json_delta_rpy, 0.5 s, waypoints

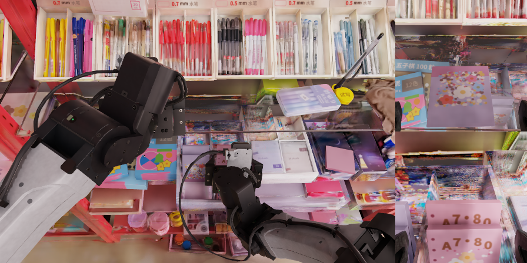R 342 -90 101, 92 -1 -39, -1 -100 1, 90. L 338 95 310, 76 3 -65, 3 -100 0, 97. Camera 5 8 712, 57 -2 -82, -2 -100 1

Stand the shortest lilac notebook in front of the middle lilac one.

{"right": {"position": {"x": -49.5, "y": -4.7, "z": 10.2}, "rotation": {"roll": -0.9, "pitch": 1.1, "yaw": -0.5}, "grip": 0.92}, "left": {"position": {"x": 16.3, "y": -0.6, "z": -26.5}, "rotation": {"roll": 0.2, "pitch": 0.0, "yaw": 0.1}, "grip": 1.00}}
